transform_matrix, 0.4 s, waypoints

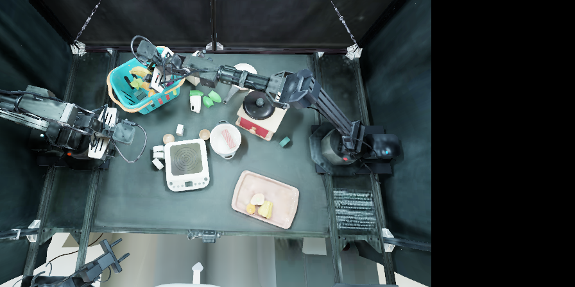R 225 238 140, 23 79 -57, -96 27 -1, 27. L -32 282 151, -4 -25 -97, 99 -16 0, 63. Camera -234 -28 876, 27 2 -96, 2 -100 -1
right matrix: -0.142 -0.963 0.229 0.225 -0.550 0.269 0.791 0.238 -0.823 -0.014 -0.567 0.140; gripper: 0.027
left matrix: 0.158 0.986 -0.044 -0.032 0.954 -0.164 -0.251 0.282 -0.255 -0.002 -0.967 0.151; gripper: 0.063

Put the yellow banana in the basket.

right matrix: -0.154 -0.954 0.258 0.238 -0.495 0.301 0.815 0.248 -0.855 -0.002 -0.519 0.149; gripper: 0.000
left matrix: 0.158 0.987 -0.043 -0.031 0.954 -0.163 -0.252 0.283 -0.256 -0.001 -0.967 0.151
